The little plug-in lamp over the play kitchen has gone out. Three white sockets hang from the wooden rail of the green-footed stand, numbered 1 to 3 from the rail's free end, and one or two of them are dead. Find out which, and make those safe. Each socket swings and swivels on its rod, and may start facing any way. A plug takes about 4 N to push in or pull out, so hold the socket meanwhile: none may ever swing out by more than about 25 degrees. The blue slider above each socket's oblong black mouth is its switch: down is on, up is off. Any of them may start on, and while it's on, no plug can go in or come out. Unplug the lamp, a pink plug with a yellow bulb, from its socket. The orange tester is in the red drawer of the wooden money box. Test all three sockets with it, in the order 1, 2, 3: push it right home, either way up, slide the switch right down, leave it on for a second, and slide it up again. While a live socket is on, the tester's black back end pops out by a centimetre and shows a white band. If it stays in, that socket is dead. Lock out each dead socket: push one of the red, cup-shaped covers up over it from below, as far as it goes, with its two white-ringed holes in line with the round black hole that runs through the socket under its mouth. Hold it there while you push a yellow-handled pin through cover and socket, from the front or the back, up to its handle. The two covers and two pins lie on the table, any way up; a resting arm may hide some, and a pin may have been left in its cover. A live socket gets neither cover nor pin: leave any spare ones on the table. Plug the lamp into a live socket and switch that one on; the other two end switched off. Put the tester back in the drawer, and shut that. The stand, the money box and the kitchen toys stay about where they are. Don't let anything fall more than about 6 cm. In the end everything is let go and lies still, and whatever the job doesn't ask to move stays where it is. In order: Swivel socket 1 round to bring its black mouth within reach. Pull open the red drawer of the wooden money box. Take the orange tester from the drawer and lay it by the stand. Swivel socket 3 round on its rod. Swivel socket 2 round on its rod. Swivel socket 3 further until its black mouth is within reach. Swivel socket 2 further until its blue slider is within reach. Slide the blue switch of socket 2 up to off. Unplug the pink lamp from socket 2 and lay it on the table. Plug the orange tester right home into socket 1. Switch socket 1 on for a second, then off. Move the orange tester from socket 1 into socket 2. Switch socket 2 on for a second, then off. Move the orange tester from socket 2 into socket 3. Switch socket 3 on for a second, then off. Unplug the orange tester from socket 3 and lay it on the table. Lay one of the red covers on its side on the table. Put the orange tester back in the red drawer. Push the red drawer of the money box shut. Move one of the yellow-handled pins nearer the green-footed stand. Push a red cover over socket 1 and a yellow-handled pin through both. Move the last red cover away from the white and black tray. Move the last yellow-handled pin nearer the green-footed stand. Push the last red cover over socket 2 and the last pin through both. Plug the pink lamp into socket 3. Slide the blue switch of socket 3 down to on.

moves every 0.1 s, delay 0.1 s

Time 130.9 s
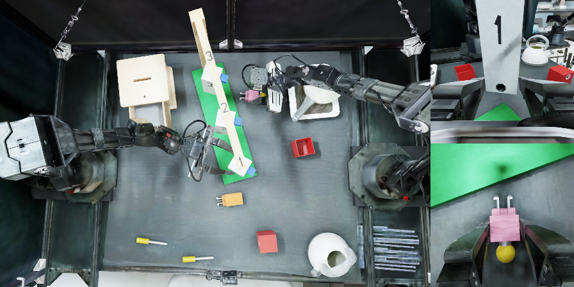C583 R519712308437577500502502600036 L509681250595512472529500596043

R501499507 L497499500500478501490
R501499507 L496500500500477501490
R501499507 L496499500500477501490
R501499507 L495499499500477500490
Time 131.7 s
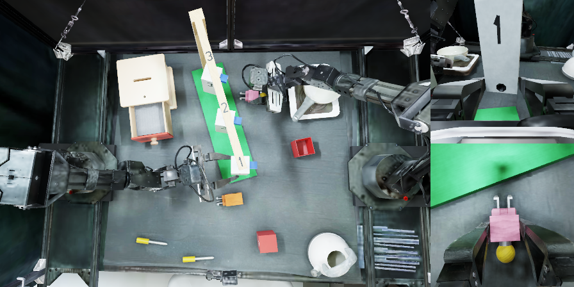C583 R519712308437577500502502600036 L508681249598512517482502598043

R501499507 L499499502
R501499507 L499499502
R501499507 L499500502
R501499507
R501498507
R501499507
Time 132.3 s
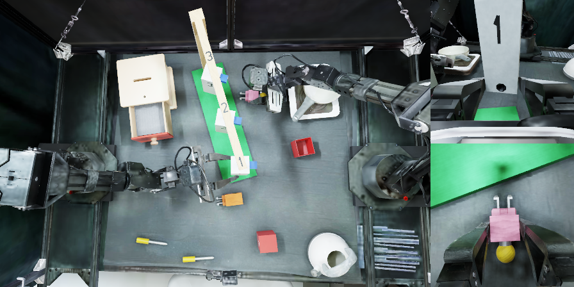C583 R519712308437577500502502600036 L508681250598512518482501598043

R501499507
R501499507
R501499507
R501499507
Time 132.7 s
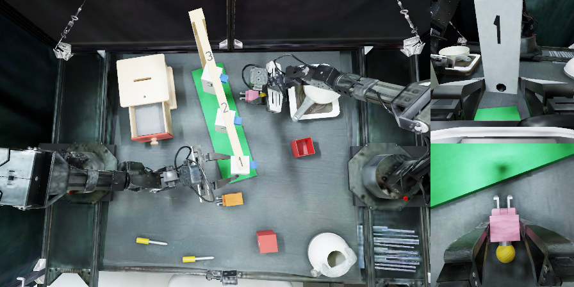C583 R519712308437577500502502600036 L508681250598512518482501598043

R501499507
R500499504
R500499501
R500499502500502501519
R501499502500501501519
R500498502500501501514
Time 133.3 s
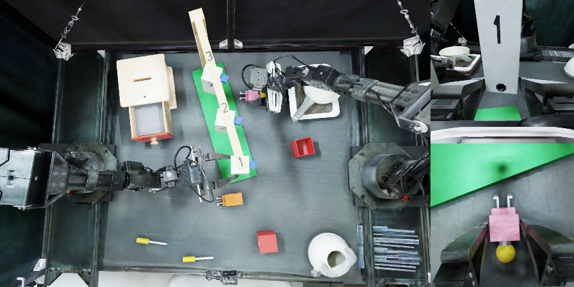C583 R519713308437578500503502600046 L508681250598512518482500598043

R500495502
R500495502
R500495503
R500495503
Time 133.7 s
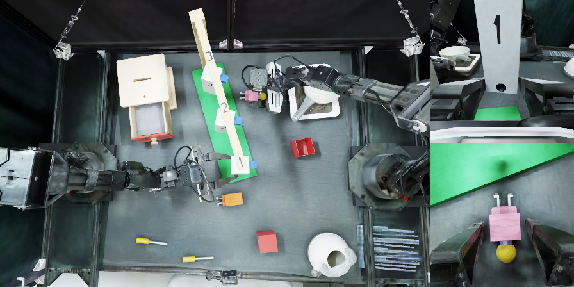C583 R519713308437578500503502600054 L508681250598512518482500598043

R502480502
R504465502
R506454488501499500500
R506450475
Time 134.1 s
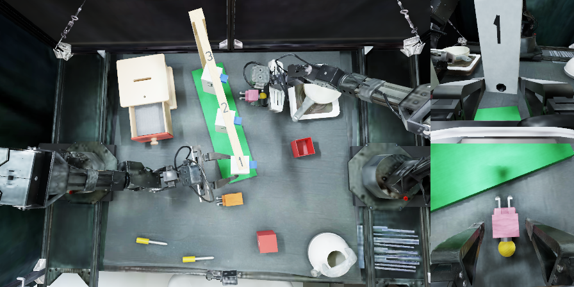C583 R520707307437577500504503600054 L508681250598512518482500598043

R506461465502497499500
R504473459502495499500
R505481459501496499500
R503487472
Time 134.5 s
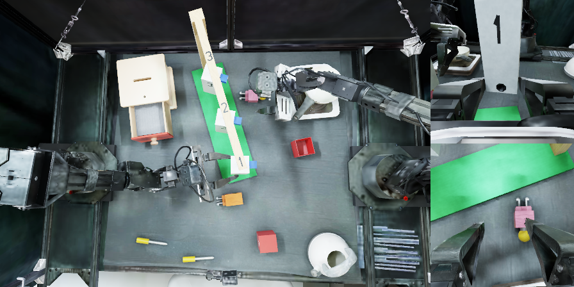C583 R523693294437578499501502600054 L508681250598512518482500598043

R503490472500498499500
R502493467
R501491460501497499500
R500494470501497500500
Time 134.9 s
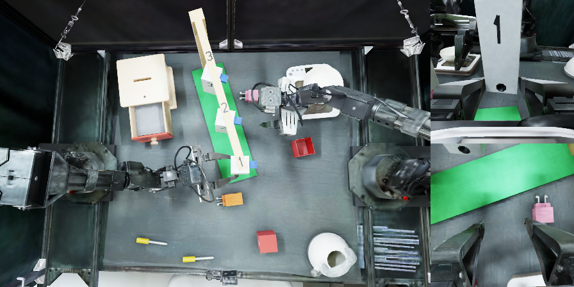C583 R524690283438579498499502600054 L508681250598512518482500598043

R500496470
R500497468500499499500
R499496460
R499498469501497499500
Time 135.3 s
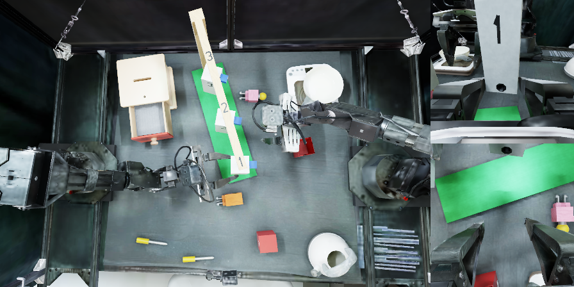C583 R525688273439579497498502600054 L508681250598512518482500598043

R499499470501497499500
R499500467
R498499459501497499500
R498499469501497500500
